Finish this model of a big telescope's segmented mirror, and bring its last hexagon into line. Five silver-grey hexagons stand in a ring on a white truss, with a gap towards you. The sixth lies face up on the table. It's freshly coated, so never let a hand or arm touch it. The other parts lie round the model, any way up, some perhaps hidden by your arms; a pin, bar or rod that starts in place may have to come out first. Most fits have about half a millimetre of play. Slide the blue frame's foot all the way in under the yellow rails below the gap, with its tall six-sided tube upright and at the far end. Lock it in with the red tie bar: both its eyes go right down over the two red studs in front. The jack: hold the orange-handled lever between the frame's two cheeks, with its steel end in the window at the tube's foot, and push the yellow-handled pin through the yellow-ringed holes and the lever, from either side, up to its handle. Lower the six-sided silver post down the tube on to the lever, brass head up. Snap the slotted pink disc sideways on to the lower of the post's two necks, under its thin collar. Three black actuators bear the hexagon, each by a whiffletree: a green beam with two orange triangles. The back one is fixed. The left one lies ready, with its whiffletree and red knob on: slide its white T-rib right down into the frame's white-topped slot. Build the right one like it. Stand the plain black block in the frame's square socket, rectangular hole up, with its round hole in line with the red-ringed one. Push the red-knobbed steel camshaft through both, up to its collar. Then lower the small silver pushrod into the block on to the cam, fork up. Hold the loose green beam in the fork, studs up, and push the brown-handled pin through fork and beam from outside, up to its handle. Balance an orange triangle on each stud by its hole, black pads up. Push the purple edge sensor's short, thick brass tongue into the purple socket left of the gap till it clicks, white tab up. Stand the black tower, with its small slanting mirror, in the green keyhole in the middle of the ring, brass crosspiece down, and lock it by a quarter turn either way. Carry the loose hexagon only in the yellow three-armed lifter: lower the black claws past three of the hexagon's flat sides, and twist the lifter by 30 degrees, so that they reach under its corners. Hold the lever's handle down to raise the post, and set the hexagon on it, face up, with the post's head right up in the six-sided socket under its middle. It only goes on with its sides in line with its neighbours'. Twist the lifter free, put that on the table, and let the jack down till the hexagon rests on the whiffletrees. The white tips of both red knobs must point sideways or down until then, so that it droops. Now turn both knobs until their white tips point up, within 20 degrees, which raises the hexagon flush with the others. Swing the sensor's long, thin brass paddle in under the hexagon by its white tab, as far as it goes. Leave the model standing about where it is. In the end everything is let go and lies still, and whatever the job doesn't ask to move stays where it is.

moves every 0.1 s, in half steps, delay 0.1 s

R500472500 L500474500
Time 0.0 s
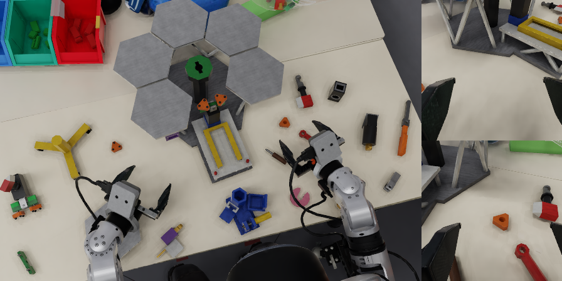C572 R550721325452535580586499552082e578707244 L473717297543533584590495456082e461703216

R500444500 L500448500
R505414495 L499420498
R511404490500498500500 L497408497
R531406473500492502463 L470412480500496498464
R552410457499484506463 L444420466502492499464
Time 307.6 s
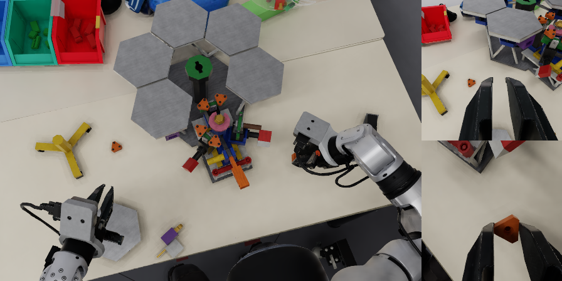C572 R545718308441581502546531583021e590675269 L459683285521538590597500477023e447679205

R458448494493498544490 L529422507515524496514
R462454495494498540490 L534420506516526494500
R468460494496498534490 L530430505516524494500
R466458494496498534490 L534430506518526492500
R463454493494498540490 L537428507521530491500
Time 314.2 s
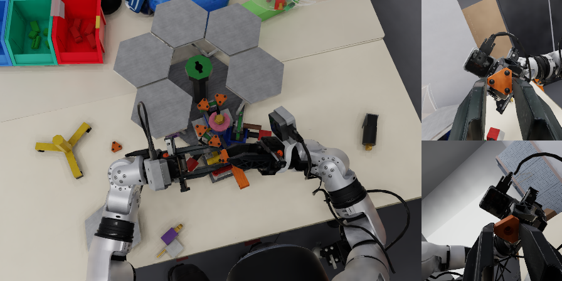C572 R503677296410458485460561569023e572699266 L510676295596475513522536409021e457692246

R499500498500500500506
hold
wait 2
R521508505
R539516509
R552520515503506495500
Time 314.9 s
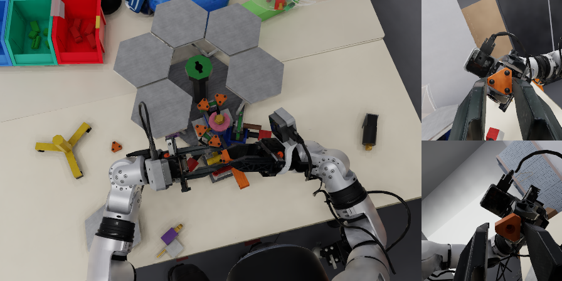C572 R505678296411458485459561568030e574699265 L510676294596475513521536409021e457692246

R554518515507510487500
R556512516512518478500
R554506513515522473500
R554504513516526469500
R554500513517526471500
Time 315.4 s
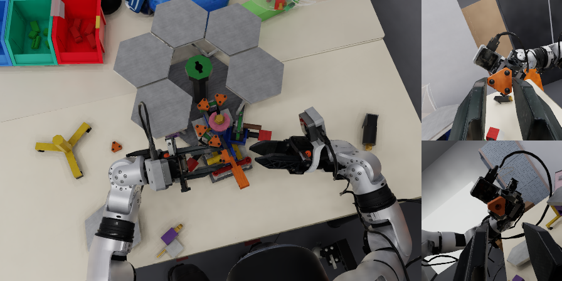C572 R518683300403475495480561577030e584695261 L510676294596475513521536409021e457691245

R556498516517526471500 L503506511489492510490
R556498516517528471500 L507512522481486520490
R555500518518528469500 L514518526475484527490
R555498518518528469500 L516520527474482529490
R557500518518528469500 L514522528473482528490
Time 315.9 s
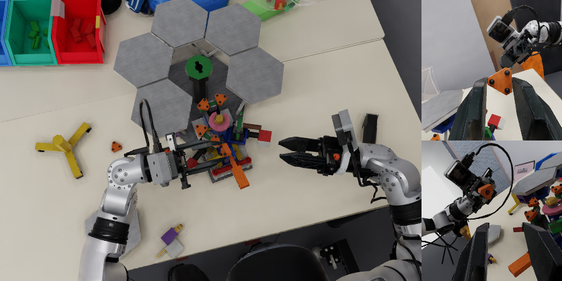C572 R531684303401497512509553585030e593688255 L510678299596490525527527408021e454687245

R559500519518530467500 L514522528473480528490
R561500521518530467500 L513524530473480528490
R563498521519528465500 L512524528472480530490
R562500523519530465500 L511524530472480530490
R563500521519530465500 L509524529472480530490
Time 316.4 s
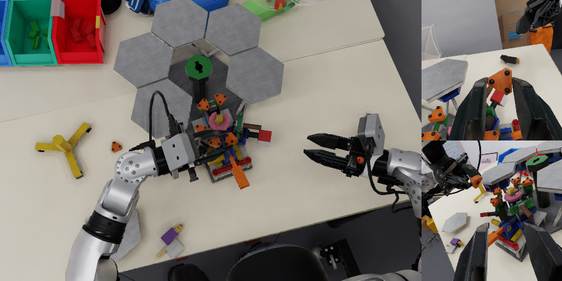C572 R545685307407518532537538585030e598682248 L512683306591517538536516408021e452680248

R563498521521530466500 L507524529471478528490
R565498522521530466500 L506526528471478528490
R566498524521530466500 L507526529471478528490
R567498522519530465500 L507524529471478528490
R547498518512522474500 L503526530471478528490
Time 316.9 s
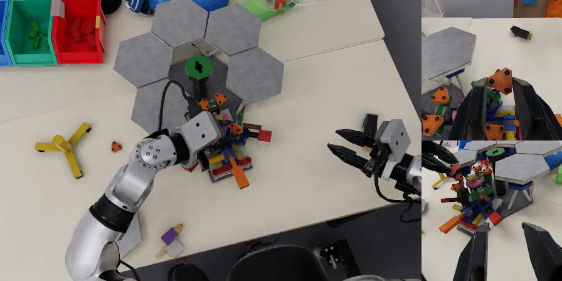C572 R560685311422533554560514578030e601679243 L515687312576546545548506413021e456671256

R528496511508512485500 L501526529471478528490
R515498508503506495500 L501526531471476528490
R513500505501504496500 L499524531473476528490
R511500505 L499524531473476528490
R513500505 L496522532472474530490
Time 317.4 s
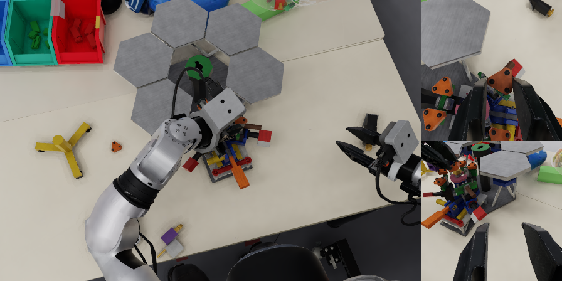C572 R562685311425535556563511577030e601679241 L516691317560567544558501419021e466664264

R509498504 L494522532473474528490
R505500503 L489520528477476527490
L486518523482480522490
L485518519488486516490
L488518514491490510490
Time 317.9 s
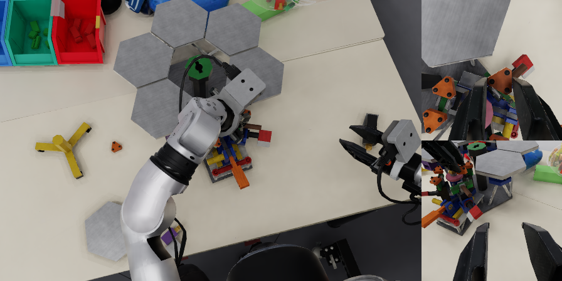C572 R563685312426535558564510576030e601678241 L518695320542583537568498427021e479657269

L490516514496492509490
L493512513498492510490
L493510511498494510490
L494504509500496508490
L492500508502496507490
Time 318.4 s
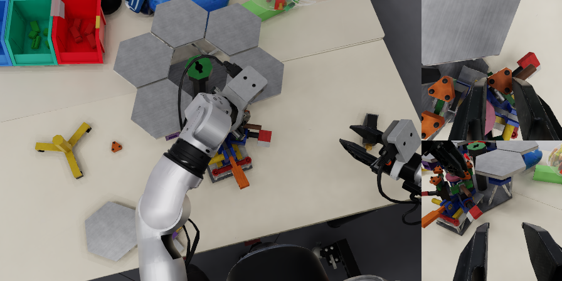C572 R563685312426535558564510576030e601678241 L517698322538586535571498430021e484656270

L493498504
L495498505
L497498503
L495498503
L497496503
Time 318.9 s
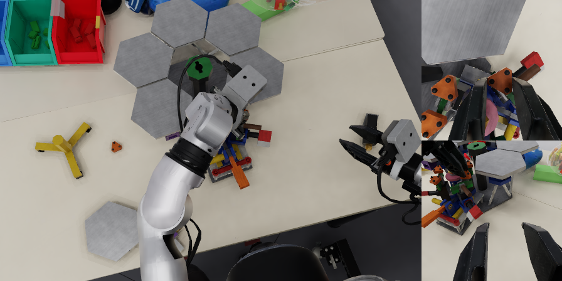C572 R563685312426535557564510576030e601678241 L517698322536586536572499430021e485656270

L498496501
hold
hold
hold
L498502500498500501490
L498506500
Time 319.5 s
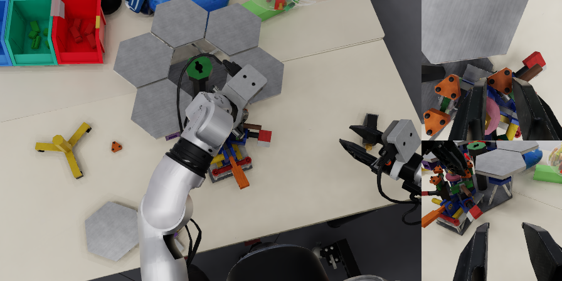C572 R563685312426535557564510576030e601678241 L516698322535586536572500430021e485656270

L498508500
L502510499
L500514498
L502514499
L502514499
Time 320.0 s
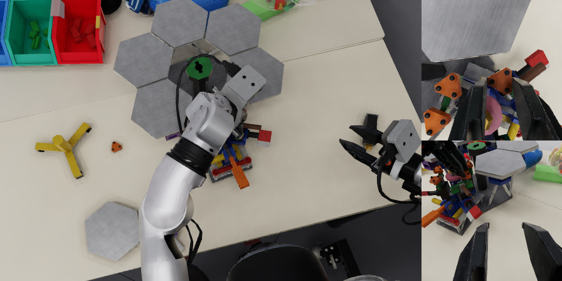C572 R563685312426535557564510576030e601678241 L516699322534587536572501430021e485657270

L502514499
L502512499
L505506497
L504504499
L503504497
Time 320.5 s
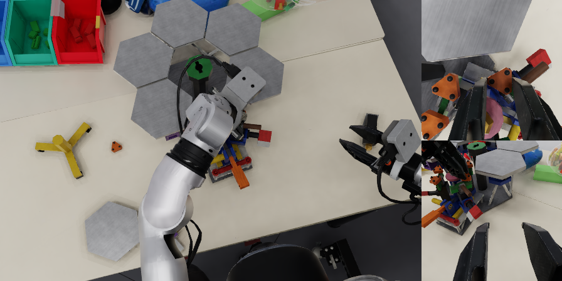C572 R563685312426535557564510576030e601678241 L516701323534587536572501430021e485657270

L503506497
L503504497
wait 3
L500500500498500500514
L500500500498500500506
hold
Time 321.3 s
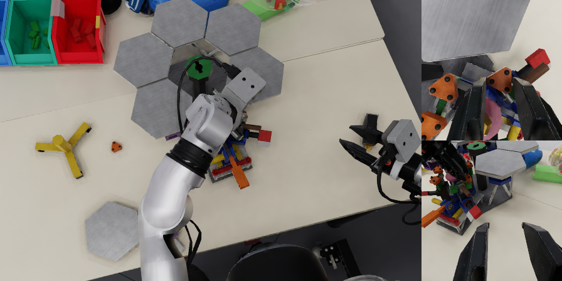C572 R563685312426535557564510576030e601678241 L516701322535587535572499430029e485658270

hold
hold
hold
hold
L493482494
